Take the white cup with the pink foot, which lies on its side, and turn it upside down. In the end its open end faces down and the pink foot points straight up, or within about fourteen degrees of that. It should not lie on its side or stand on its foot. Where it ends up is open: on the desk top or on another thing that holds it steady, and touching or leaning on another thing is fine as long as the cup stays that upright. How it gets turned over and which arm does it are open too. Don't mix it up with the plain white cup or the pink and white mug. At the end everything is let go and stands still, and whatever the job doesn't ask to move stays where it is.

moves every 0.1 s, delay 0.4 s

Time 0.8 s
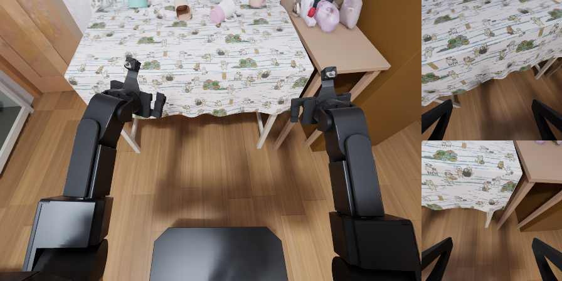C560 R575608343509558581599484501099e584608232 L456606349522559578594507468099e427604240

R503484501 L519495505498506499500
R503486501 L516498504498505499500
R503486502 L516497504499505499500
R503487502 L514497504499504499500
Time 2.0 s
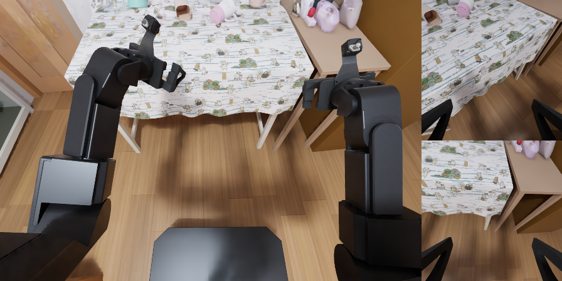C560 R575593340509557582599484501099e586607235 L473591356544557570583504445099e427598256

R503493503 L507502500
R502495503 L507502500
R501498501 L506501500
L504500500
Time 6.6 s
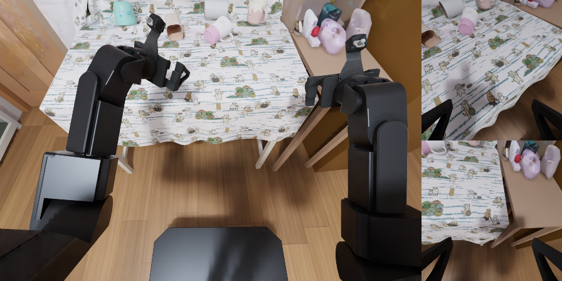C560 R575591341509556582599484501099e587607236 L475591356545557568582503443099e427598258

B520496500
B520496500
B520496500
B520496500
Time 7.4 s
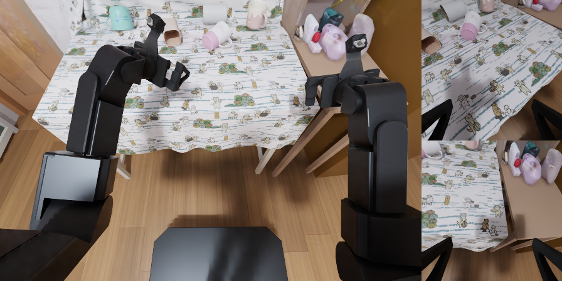C560 R575591341509556582599484501099e586607236 L475591356545557568582503443099e427598258

B520496500
B520496500
B520496500
B520496500
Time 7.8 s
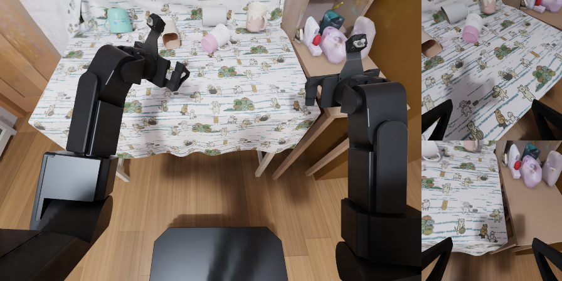C560 R575591341509556582599484501099e586607236 L475591356545557568582503443099e427598258

B520496500
B520495500
B520495500
B520495500
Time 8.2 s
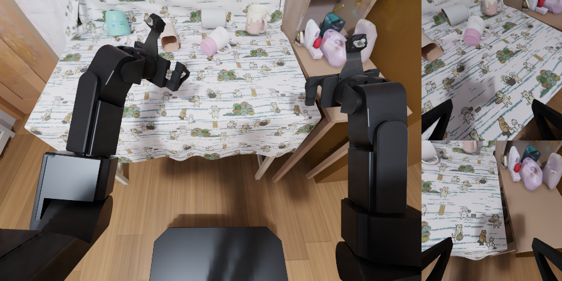C560 R575591341509556582599484501099e586607236 L475591356545557568582503443099e427598258

B520496500
B520496500
B520496500
B520496500
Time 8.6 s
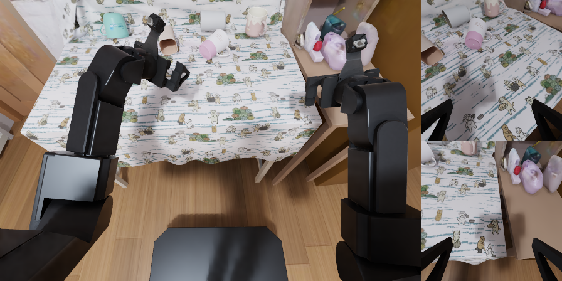C560 R575591341509556582599484501099e586607236 L475591356545557568582503443099e427598258

B520496500
B520496500
B520495500
B520495500
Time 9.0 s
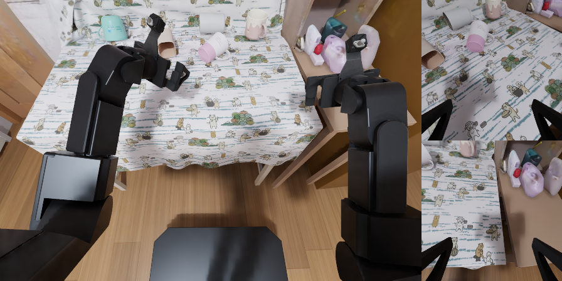C560 R575591341509556582599484501099e586607236 L475591356545557568582503443099e427598258

B520495500
B520496500
B520496500
B520496500
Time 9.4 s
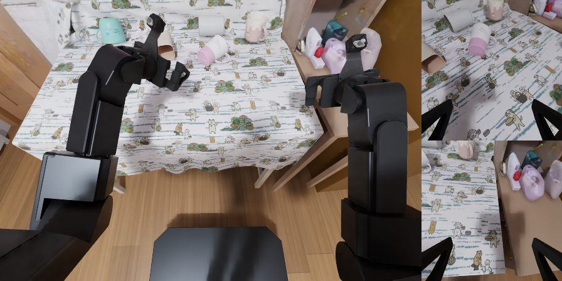C560 R575591341509556582599484501099e586607236 L475591356545557568582503443099e427598258

B520496500
B520496500
B520495500
B520495500
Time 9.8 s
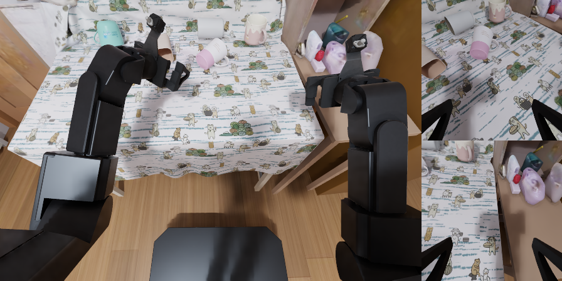C560 R575591341509556582599484501099e586607236 L475591356545557568582503443099e427598258

B520495500
B520496500
B520496500
B520496500
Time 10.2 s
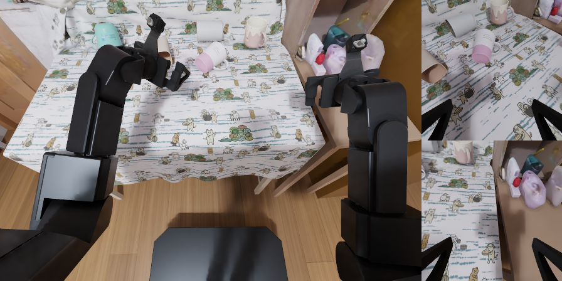C560 R575591341509556582599484501099e586607236 L475591356545557568582503443099e427598258

B520496500
B520496500
B520496500
B520495500
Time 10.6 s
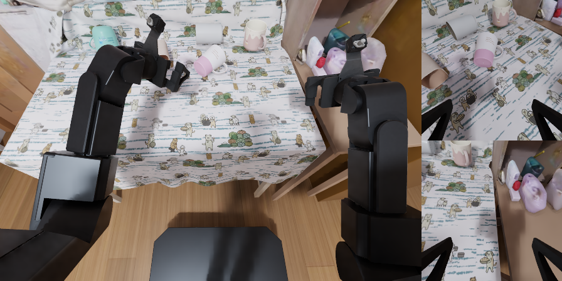C560 R575591341509556582599484501099e586607236 L475591356545557568582503443099e427598258

B520495500
B520495500
B520496500
B520496500
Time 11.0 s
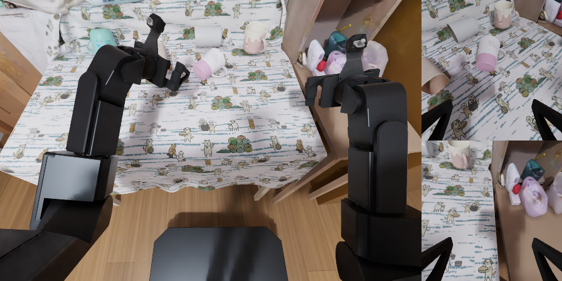C560 R575591341509556582599484501099e587607236 L475591356545557568582503443099e427598258

B520496500
B520496500
B520495500
B520495500
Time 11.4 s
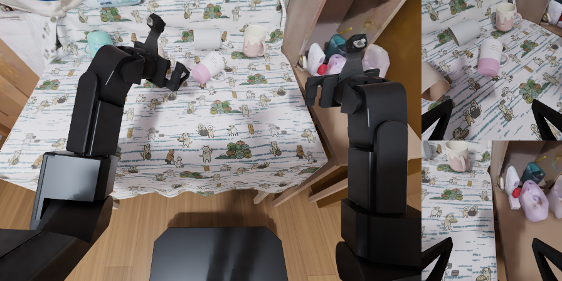C560 R575591341509556582599484501099e587607236 L475591356545557568582503443099e427598258

B520495500
B520496500
B520496500
B515497500
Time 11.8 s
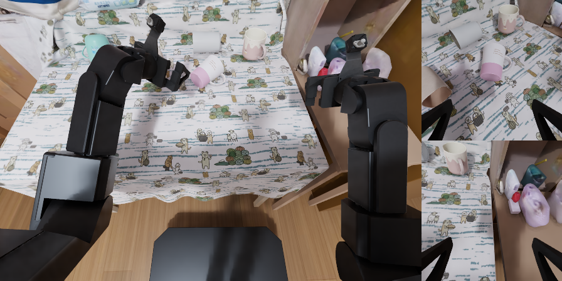C560 R575591341509556582599484501099e586607236 L475591356545557568582503443099e427598258

B510498500
B506498500
hold
hold
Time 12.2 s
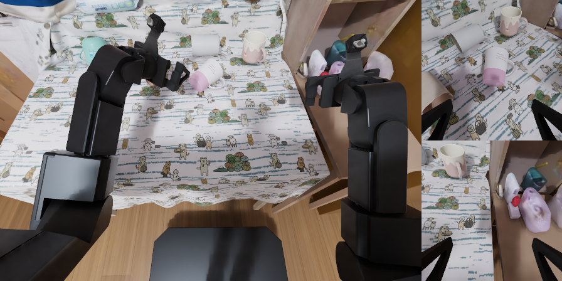C560 R575591341509556582599484501099e586607236 L475591356545557568582503443099e427598257

hold
hold
L503511504499502499500
L507522508499505499500
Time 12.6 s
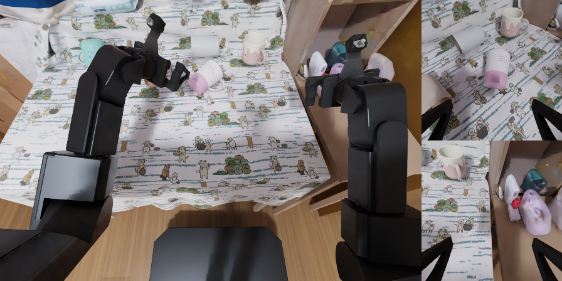C560 R575591341509556582599484501099e586607236 L475591356545557568582503443099e427598258

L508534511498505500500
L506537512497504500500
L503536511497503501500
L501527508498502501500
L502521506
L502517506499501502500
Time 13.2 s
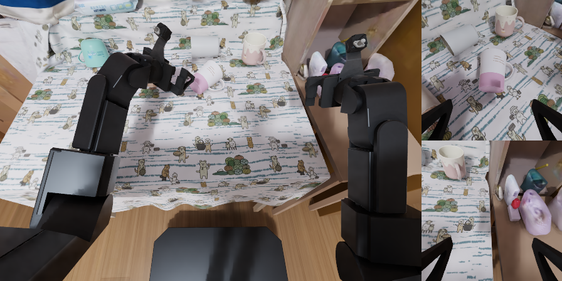C560 R575591341509556582599484501099e586607236 L479600360552556565578501437099e427597259

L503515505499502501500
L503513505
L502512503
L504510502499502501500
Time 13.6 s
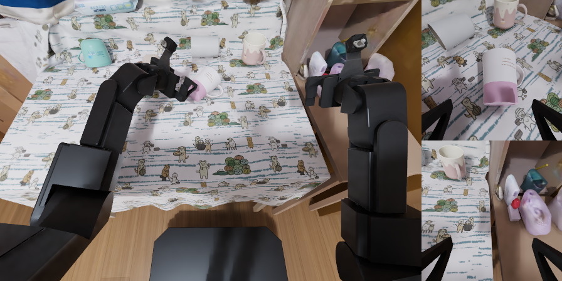C560 R575591341509556582599484501099e586607236 L479609362553557563576500435099e427596261

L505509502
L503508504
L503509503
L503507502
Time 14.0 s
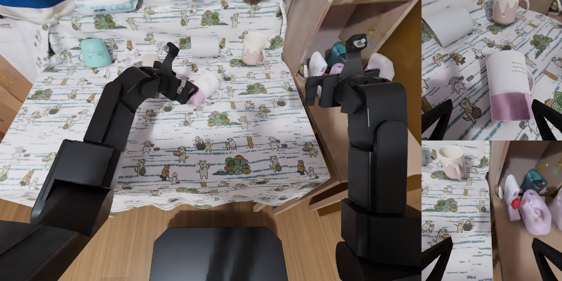C560 R575591341509556582599484501099e586607236 L480613364554557561575500434099e427596262

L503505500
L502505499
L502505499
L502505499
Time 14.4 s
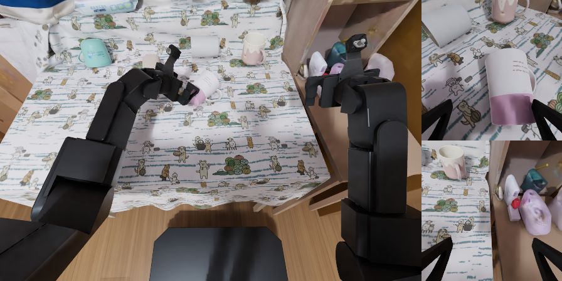C560 R575591341509556582599484501099e586607236 L481614365555557562575500434099e428595263

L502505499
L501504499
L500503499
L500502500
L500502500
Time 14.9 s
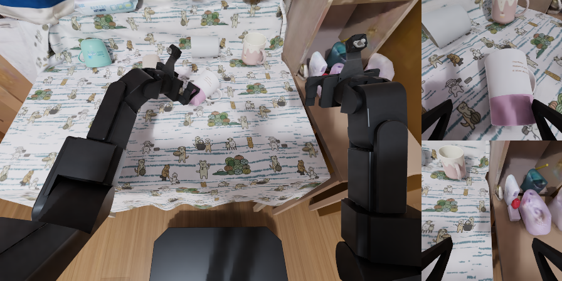C560 R575591341509556582599484501099e586607236 L481615365555557562575500433099e428595264

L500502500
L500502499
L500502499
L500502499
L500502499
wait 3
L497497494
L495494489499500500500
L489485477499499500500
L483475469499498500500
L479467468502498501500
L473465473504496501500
